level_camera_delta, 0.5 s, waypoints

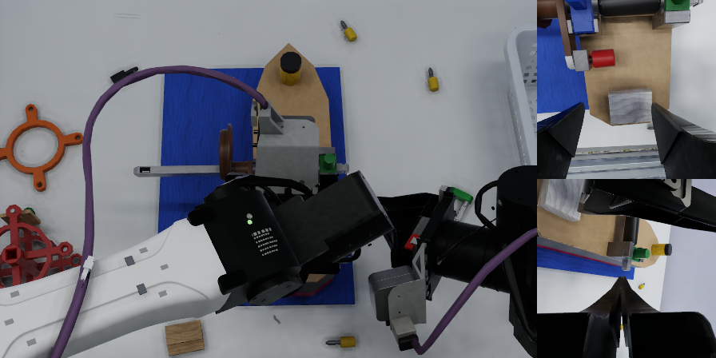R 122 711 249, -84 40 35, -17 -82 54, 0. L 23 731 221, 7 83 56, 100 -6 -4, 65. Camera 860, 1 93 37, 100 -1 0

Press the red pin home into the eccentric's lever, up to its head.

R500500500500500500500 L483494524512493506501
